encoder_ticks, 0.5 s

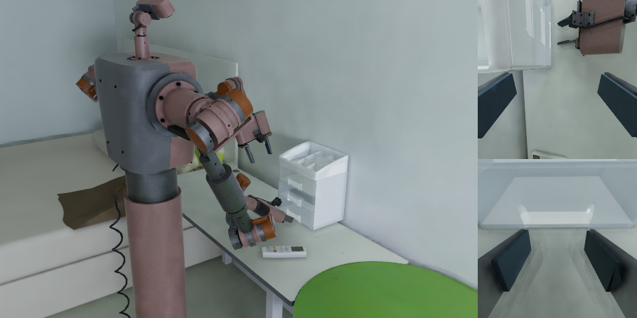R joints 119 -97 -146 -68 -34 62 71, 518 -51 28, 86 -4 -51, -5 -100 -1, 52. L joints -130 -92 146 -102 -31 104 25, 489 70 248, 21 -26 -94, -97 3 -23, 78. Camera -546 -1219 837, 55 76 -34, 81 -59 0
3402,945,386,1270,1657,2753,2859,52,564,998,3708,886,1693,3233,2327,78

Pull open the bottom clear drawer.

3436,932,390,1338,1668,2716,2873,52,567,996,3710,886,1694,3230,2327,78
